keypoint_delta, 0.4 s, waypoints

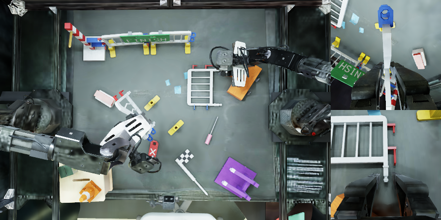R 186 833 168, -50 86 0, 4 2 100, 20. L -109 656 -11, 14 92 36, -78 33 -53, 8. Camera 853, -3 100 2, 100 3 0

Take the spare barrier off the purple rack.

R500500500500500496500500505 L513552534488438602475435588
